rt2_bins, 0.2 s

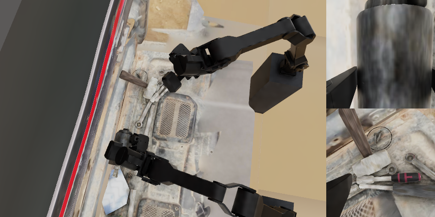R 472 -115 194, 59 -10 -80, -46 -86 -23, 86. L 598 184 89, 64 -27 -72, -75 -1 -66, 65. Camera 426 260 1036, 6 -27 -96, -98 -21 0

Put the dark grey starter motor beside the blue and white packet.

0 147 147 103 137 134 109 0 128 128 129 128 128 128 107
